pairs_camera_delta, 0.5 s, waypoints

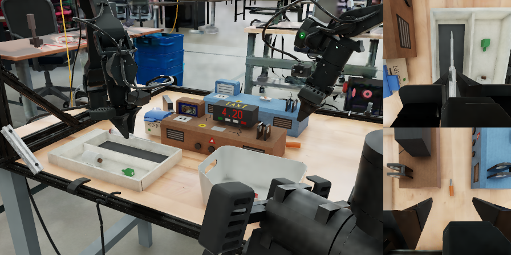R 293 -39 916, -29 80 52, 50 -33 80, 79. L -164 14 918, 15 94 30, -48 33 -81, 12. Camera 426, -1 -92 -38

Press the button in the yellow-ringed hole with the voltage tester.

R: rotation rx=+0.0 ry=-0.1 rz=+0.0 grip=+1 | L: position x=+0 y=-51 z=-21 rotation rx=-0.1 ry=+0.1 rz=+0.0 grip=-12
